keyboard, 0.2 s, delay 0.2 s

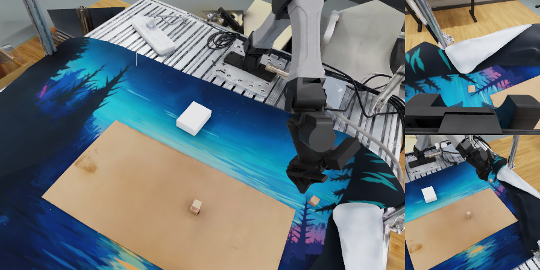R 340 632 340, 48 71 -51, -73 0 -68, 45. Camera 680, 8 79 60, 99 -10 0

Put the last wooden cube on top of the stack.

> r1
